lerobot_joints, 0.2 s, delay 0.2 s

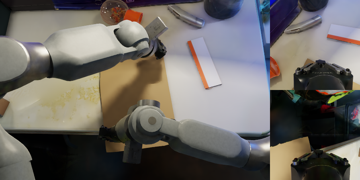R joints -27 82 -41 102 -46 11 -66, 304 247 11, 2 65 -76, 3 76 65, 0. L joints 142 70 -72 -80 -104 25 -2, 637 30 20, 42 -28 -86, -79 -58 -20, 0. Camera 153 1 864, 35 14 -93, 4 -99 -14
{"right_j1.pos": -26.7, "right_j2.pos": 81.6, "right_j3.pos": -41.1, "right_j4.pos": 102.4, "right_j5.pos": -45.8, "right_j6.pos": 11.1, "right_j7.pos": -65.8, "right_grip.pos": 0, "left_j1.pos": 142.5, "left_j2.pos": 69.9, "left_j3.pos": -71.8, "left_j4.pos": -80.2, "left_j5.pos": -104.1, "left_j6.pos": 25.2, "left_j7.pos": -1.6, "left_grip.pos": 0}

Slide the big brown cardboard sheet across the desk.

{"right_j1.pos": -25.9, "right_j2.pos": 81.1, "right_j3.pos": -42.9, "right_j4.pos": 101.7, "right_j5.pos": -45.6, "right_j6.pos": 10.5, "right_j7.pos": -63.8, "right_grip.pos": 0, "left_j1.pos": 141.6, "left_j2.pos": 71.3, "left_j3.pos": -69.3, "left_j4.pos": -80.2, "left_j5.pos": -105.9, "left_j6.pos": 23.3, "left_j7.pos": -1.3, "left_grip.pos": 0}
